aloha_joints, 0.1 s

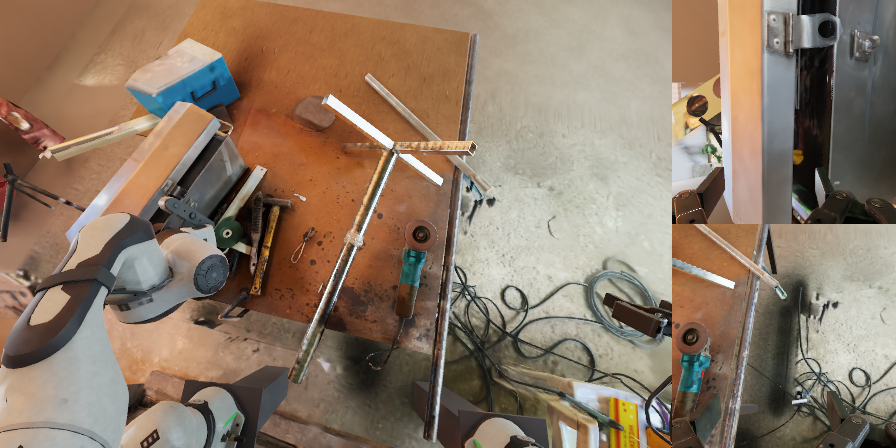R joints -6 -65 -7 -162 0 125 -9, 348 -445 413, 50 2 -87, -4 -100 -4, 88. L joints 50 -28 -48 -157 70 144 -36, 444 554 279, 33 80 -50, -17 -47 -87, 78. Camera 266 43 934, 33 5 -94, 9 -100 -3
[0.869, -0.483, -0.832, -2.746, 1.226, 2.519, -0.630, 0.89, -0.112, -1.135, -0.131, -2.823, -0.003, 2.188, -0.151, 1.00]

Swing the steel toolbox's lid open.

[0.947, -0.410, -0.923, -2.696, 1.327, 2.444, -0.720, 0.89, -0.112, -1.135, -0.131, -2.823, -0.003, 2.188, -0.151, 1.00]
